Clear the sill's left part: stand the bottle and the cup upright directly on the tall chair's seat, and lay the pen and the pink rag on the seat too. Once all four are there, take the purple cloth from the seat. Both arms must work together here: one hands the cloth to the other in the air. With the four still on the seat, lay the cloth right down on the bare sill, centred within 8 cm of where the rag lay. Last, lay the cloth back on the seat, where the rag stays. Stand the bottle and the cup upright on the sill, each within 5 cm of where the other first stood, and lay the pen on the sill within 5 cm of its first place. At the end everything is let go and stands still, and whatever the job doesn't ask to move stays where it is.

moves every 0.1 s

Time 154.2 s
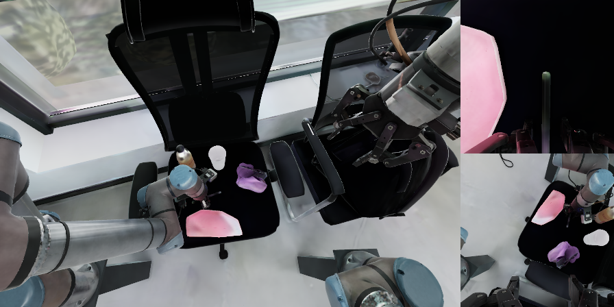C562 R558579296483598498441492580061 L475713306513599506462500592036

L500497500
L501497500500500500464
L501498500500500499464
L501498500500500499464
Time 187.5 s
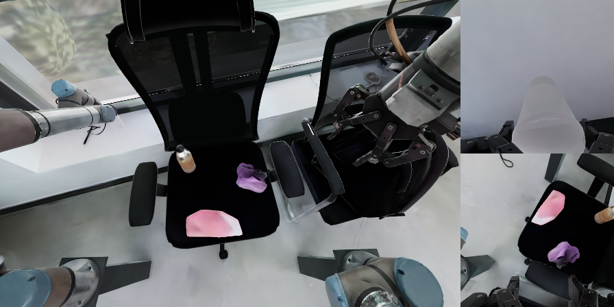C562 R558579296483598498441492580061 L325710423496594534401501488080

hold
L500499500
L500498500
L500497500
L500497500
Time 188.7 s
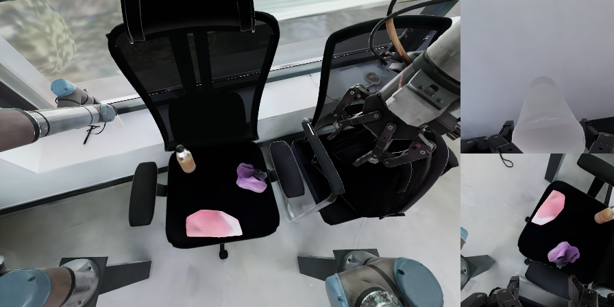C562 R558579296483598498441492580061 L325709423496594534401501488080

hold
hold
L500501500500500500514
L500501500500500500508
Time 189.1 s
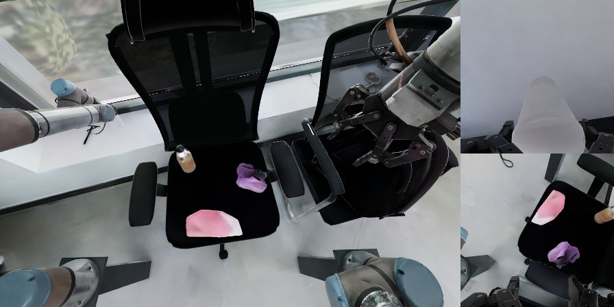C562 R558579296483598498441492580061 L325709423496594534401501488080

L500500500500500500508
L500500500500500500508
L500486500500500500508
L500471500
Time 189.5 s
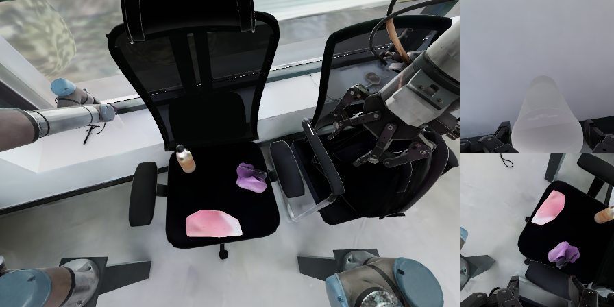C562 R558579296483598498441492580061 L325708423496594534401501488087

L510454490
L520441480
L534439466500500500474
L545441455500500500475
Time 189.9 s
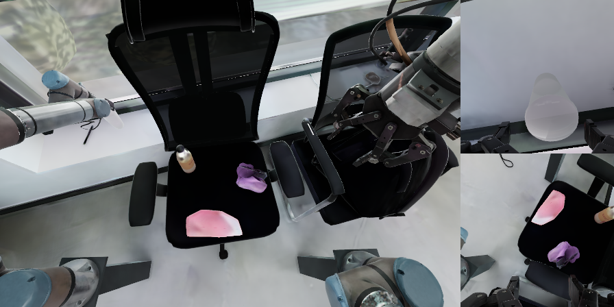C562 R558579296483598498441492580061 L330696420496594534401501488087

L553444447500500500475
L542459457
L544461455500500500488
L546461453
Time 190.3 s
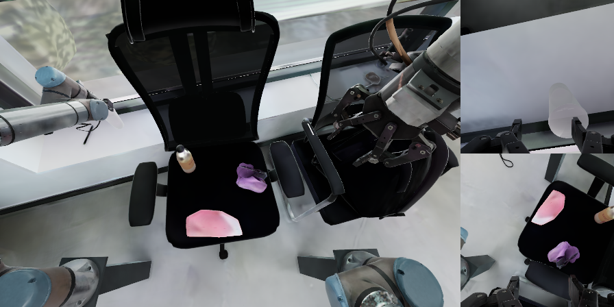C562 R558579296483598498441492580061 L341684409496594535401501488062

L551457448
L556453444
L543464455
L544463454
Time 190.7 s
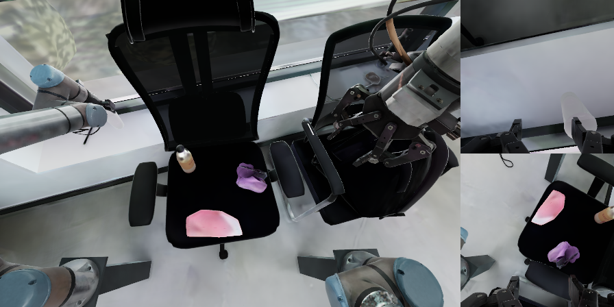C562 R558579296483598498441492580061 L353673397496594535401501488062

L546462453
L551457448
L555453444
L543464455
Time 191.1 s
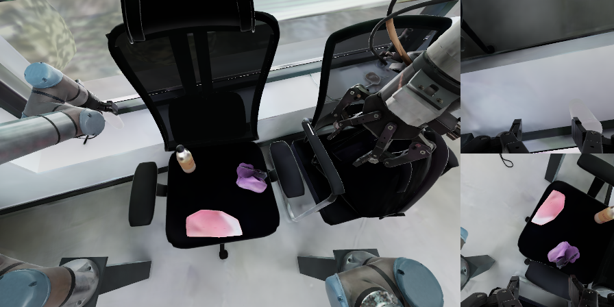C562 R558579296483598498441492580061 L363664387496594535401501488062

L544463454
L546462453
L551458448
L555454444
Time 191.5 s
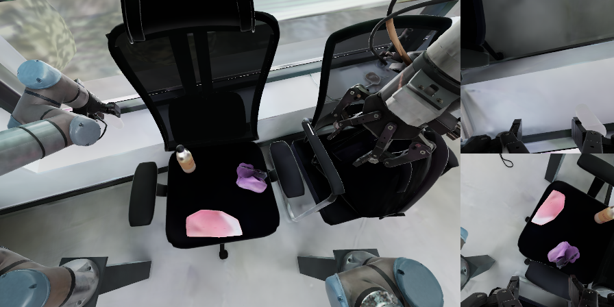C562 R558579296483598498441492580061 L377653375496594535401501488062

L543464455
L544463454
L545462453499501501500
L550457448
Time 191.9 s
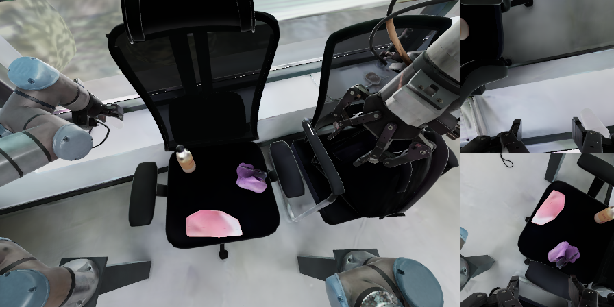C562 R558579296483598498441492580061 L387644365496594535401501488062

L550458449
L547460451
L534471464
L522481476
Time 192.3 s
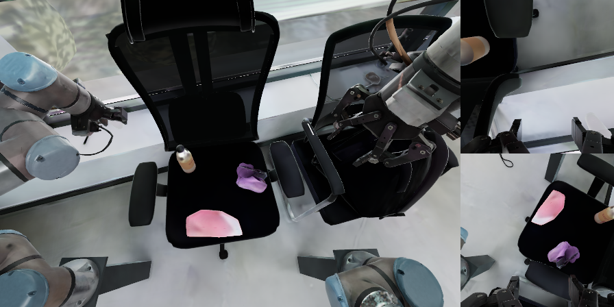C562 R558579296483598498441492580061 L399634352496594534401500489062

L512489487
L506495493
L503498497
L501499498
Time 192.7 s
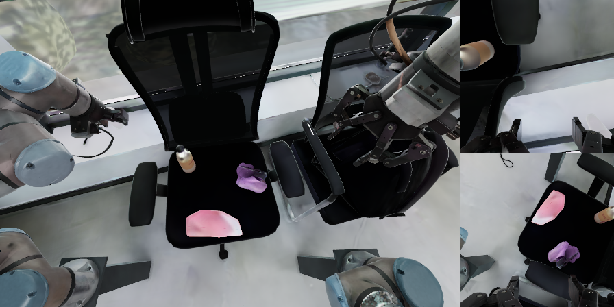C562 R558579296483598498441492580061 L402631350496594534401500489062

hold
hold
hold
L499501501
L499501501
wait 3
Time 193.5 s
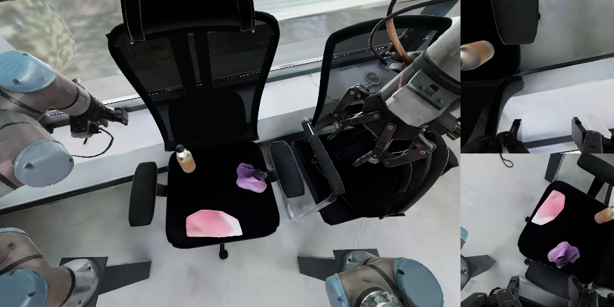C562 R558579296483598498441492580061 L401631350496594534401500489062

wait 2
L515509501
L552531501
L599560496
L592555495
L618574484
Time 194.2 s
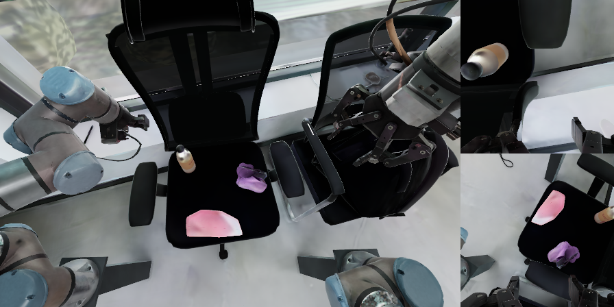C562 R558579296483598498441492580061 L418642350496594534401500489062

L590557484
L599566474
L586559472
L564545477
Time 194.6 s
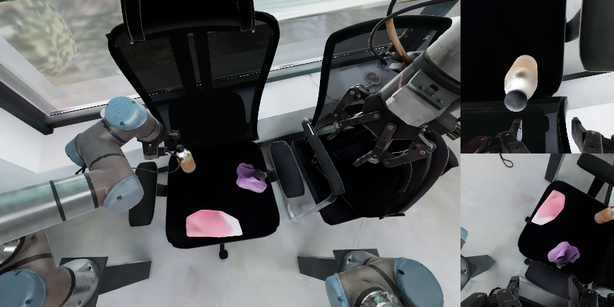C562 R558579296483598498441492580061 L439655346496594534401500489062

L542530483
L523516490
L511508495
L505504497
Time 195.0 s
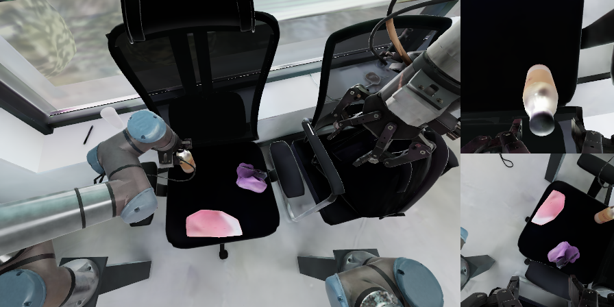C562 R558579296483598498441492580061 L449662342496594534401500489062

L502501499
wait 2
L498499501
L498499501
L498499501
L498499501
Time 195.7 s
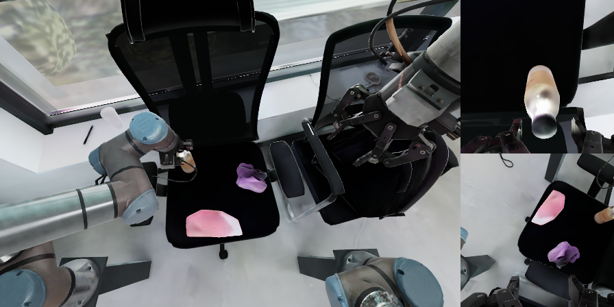C562 R558579296483598498441492580061 L450663342496594534401500489062

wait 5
L502503499
L502506500
L502508500
L502510500
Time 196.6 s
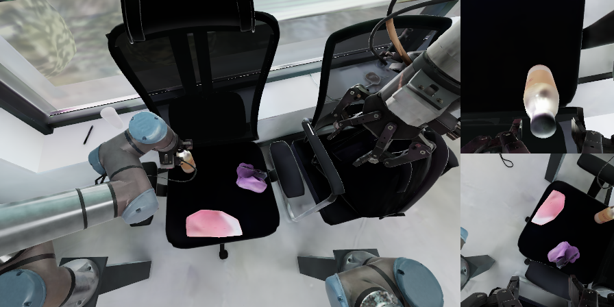C562 R558579296483598498441492580061 L450663342496594534401500489062

L502511500
L503510500
L503510500
L502509500
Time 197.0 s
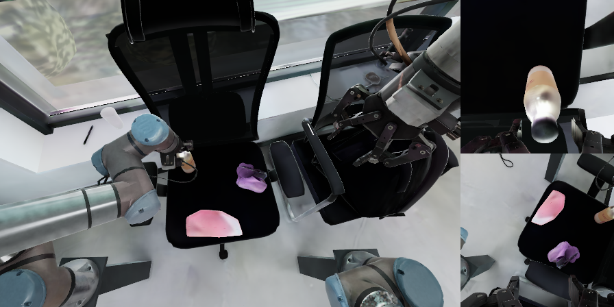C562 R558579296483598498441492580061 L450665342496594534401500489062

L502508500
L502507500
L502507500
L501506499
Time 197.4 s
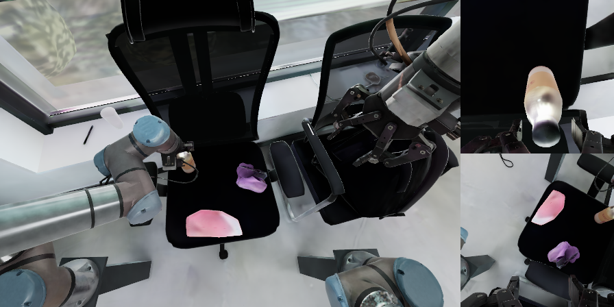C562 R558579296483598498441492580061 L450667342496594534401500489062

L501506499
L501506499
L501506499
L501506500
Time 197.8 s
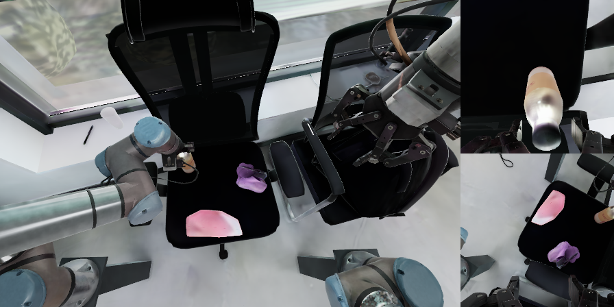C562 R558579296483598498441492580061 L450668342496594534401500489062

L501506500
L501506500
L501505500
L500505499
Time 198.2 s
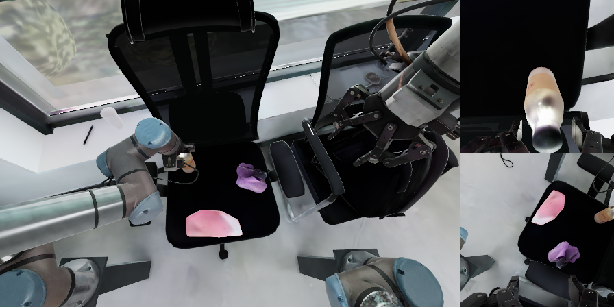C562 R558579296483598498441492580061 L450669342496594534401500489062

L500505499
L500504499
L501503500500500500460
L501502500500500500460
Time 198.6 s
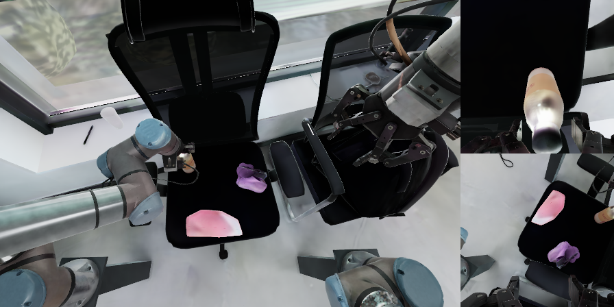C562 R558579296483598498441492580061 L450669342496594534401500489062

L501502500500500500460
hold
L501501500500500500460
L500500500500500500467
